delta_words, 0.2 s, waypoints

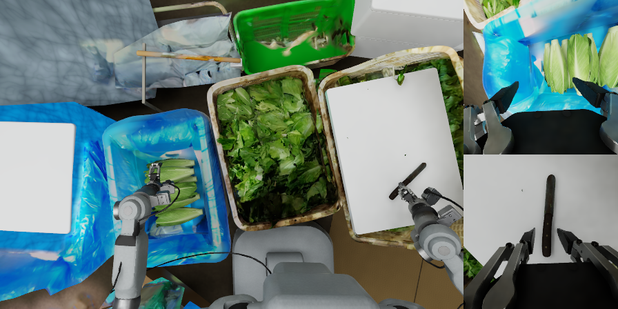R 571 1118 -97, 14 91 39, 76 15 -63, 47. L -344 1163 -52, -2 95 32, 5 32 -95, 99. Camera 1684, -6 100 2, 100 6 0

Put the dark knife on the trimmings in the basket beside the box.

R right 2 down 7 away 2 tipnear 1 close 1 L right 0 open 1
